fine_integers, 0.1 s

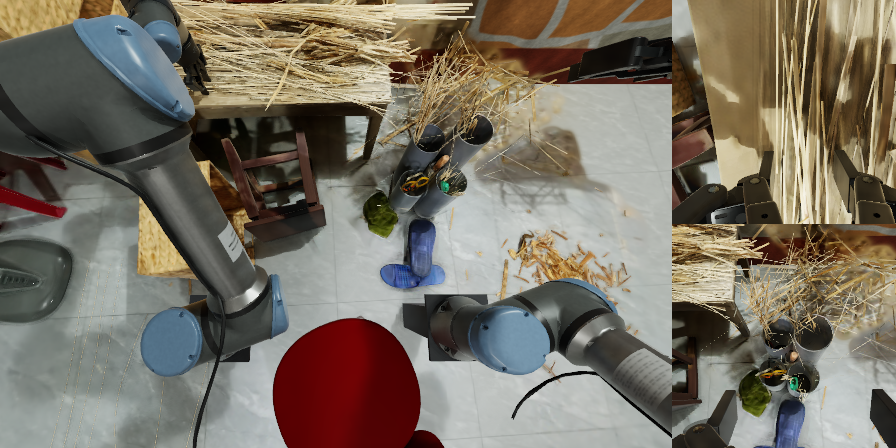R 375 -358 859, 51 2 -86, 2 -100 -2, 88. L 720 417 427, -1 -1 -100, 100 -3 -1, 42. Camera 82 14 1183, 24 -1 -97, 0 -100 1
37513,-35789,85928,-30103,-217,-8256,8759,72030,41666,42748,22455,21889,-234,4209

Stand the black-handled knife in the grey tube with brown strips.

37515,-35793,85927,-30104,-216,-8257,8760,72016,41671,43289,22471,21871,-340,4072
